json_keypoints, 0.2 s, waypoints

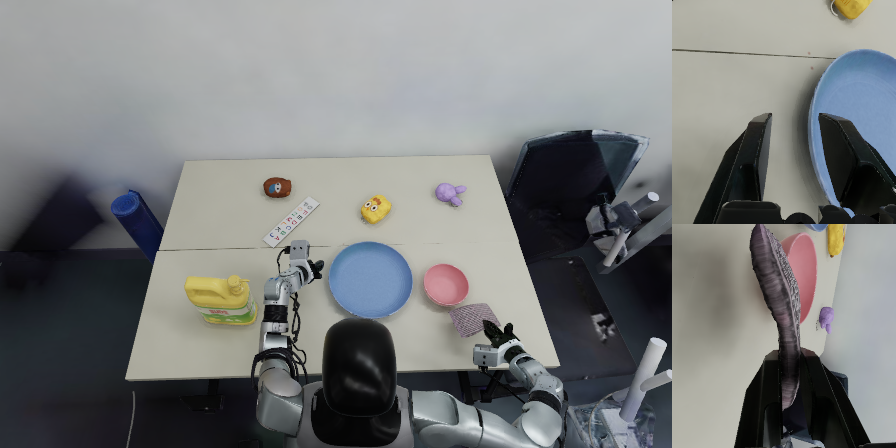R 250 -349 106, 81 29 -51, 49 15 86, 10. L 420 112 84, 67 -35 -65, -12 -92 36, 31. Camera -103 40 1098, 55 2 -84, 5 -100 1
{"right": {"points": [153.1, -383.3, 167.0, 243.0, -350.8, 93.0, 257.6, -346.2, 118.7]}, "left": {"points": [339.0, 153.6, 162.4, 416.6, 88.2, 93.6, 423.0, 135.5, 74.9]}}

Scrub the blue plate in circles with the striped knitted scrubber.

{"right": {"points": [145.0, -390.9, 140.3, 236.0, -360.3, 67.7, 246.3, -357.2, 84.6]}, "left": {"points": [337.8, 154.9, 161.0, 414.7, 88.9, 91.7, 420.9, 136.5, 72.6]}}
